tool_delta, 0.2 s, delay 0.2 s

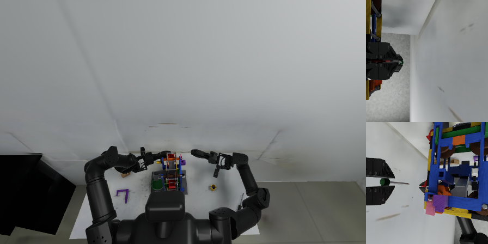R 96 996 598, -93 10 35, -12 -99 -4, 15. L -78 1000 590, 95 1 31, 1 -100 0, 3. Camera 1232, 2 74 67, 100 -2 0

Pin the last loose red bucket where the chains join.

R516502502498500500485 L500501499500500500497
